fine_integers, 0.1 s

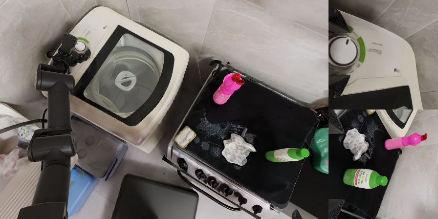R 268 -445 246, 77 29 -57, 36 -93 1, 108. L 683 591 40, 79 16 -59, -8 -93 -36, 79. Camera 246 20 899, 27 8 -96, 28 -96 0
26773,-44461,24597,-26023,-4968,-13640,10800,68335,59114,3969,-25479,3395,-12262,7855

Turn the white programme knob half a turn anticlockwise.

26773,-44461,24597,-26023,-4968,-13640,10800,68323,59634,4339,-25491,3689,-12138,7886
